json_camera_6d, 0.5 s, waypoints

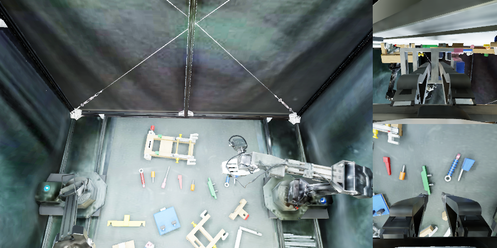R 188 209 1075, -22 36 91, 97 0 24, 20. L -134 542 1056, 60 -55 58, -78 -57 26, 13. Camera 1236, 3 -44 -90
{"right": {"position": [0.188, 0.209, 1.075], "rotation": [-0.086, -0.932, 0.351, 0.971, 0.000, 0.239], "gripper": 0.020}, "left": {"position": [-0.134, 0.542, 1.056], "rotation": [-0.187, 0.612, 0.768, -0.778, -0.570, 0.264], "gripper": 0.013}}

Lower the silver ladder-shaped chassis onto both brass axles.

{"right": {"position": [0.188, 0.209, 1.075], "rotation": [-0.087, -0.932, 0.351, 0.971, 0.000, 0.240], "gripper": 0.021}, "left": {"position": [-0.133, 0.531, 1.033], "rotation": [-0.191, 0.605, 0.773, -0.777, -0.574, 0.257], "gripper": 0.000}}
